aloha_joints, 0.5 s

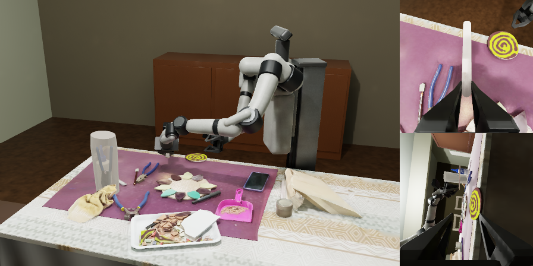R joints 1 80 -64 -116 116 -20 -51, 295 -151 36, 78 62 -3, 6 -13 -99, 54. L joints -34 33 -41 -90 -2 16 -67, 494 36 79, -5 -60 -79, -99 11 -2, 18. Camera 537 1797 820, -10 -93 -34, -99 11 0
[-0.592, 0.576, -0.722, -1.562, -0.028, 0.272, -1.170, 0.20, 0.018, 1.388, -1.116, -2.027, 2.020, -0.344, -0.897, 0.59]

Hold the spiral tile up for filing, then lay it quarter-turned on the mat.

[-0.592, 0.576, -0.722, -1.562, -0.028, 0.272, -1.170, 0.10, 0.052, 1.362, -1.122, -2.036, 2.093, -0.345, -0.920, 0.60]
